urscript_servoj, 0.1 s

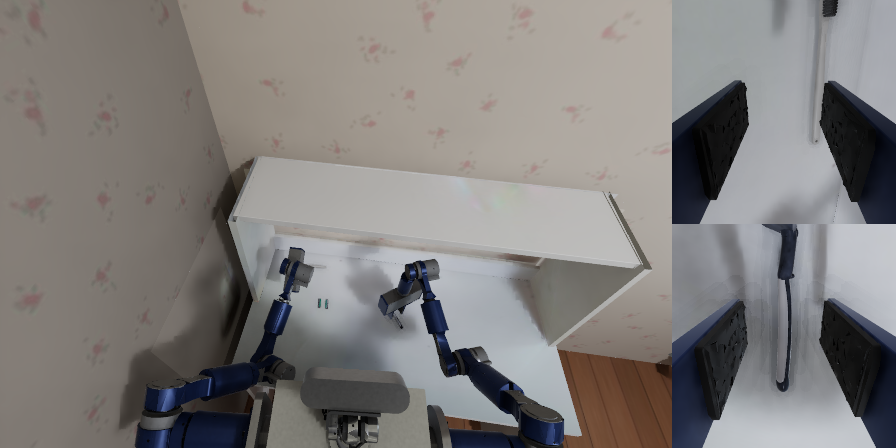R joints -53 96 77 -69 3 106 -15, 483 -183 32, 1 0 -100, 50 -87 0, 40. L joints -118 -121 101 -78 29 85 -102, 603 195 84, 46 -3 -89, 88 -6 46, 39. Camera -78 27 1240, 63 3 -78, 6 -100 1
servoj([-0.9308, 1.6768, 1.3476, -1.2109, 0.0530, 1.8501, -0.2611]) # right
rq_move(138) # right
servoj([-2.0538, -2.1113, 1.7683, -1.3622, 0.5011, 1.4834, -1.7750]) # left
rq_move(138) # left

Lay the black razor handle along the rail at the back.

servoj([-0.9181, 1.6886, 1.3510, -1.1317, 0.0398, 1.8027, -0.2622]) # right
rq_move(141) # right
rq_move(137) # left
